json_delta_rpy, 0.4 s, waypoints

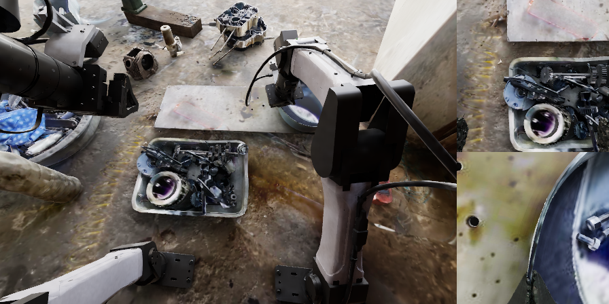R 516 -118 60, 29 -5 -96, 23 -97 12, 3. L 274 247 305, 46 1 -89, 0 -100 -1, 94. Camera 58 -7 557, 46 9 -88, 10 -99 -5

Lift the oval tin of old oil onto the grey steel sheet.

{"right": {"position": {"x": -2.7, "y": -9.8, "z": -22.8}, "rotation": {"roll": -0.8, "pitch": 2.0, "yaw": -1.4}, "grip": 0.00}, "left": {"position": {"x": -0.1, "y": -0.1, "z": 0.1}}}
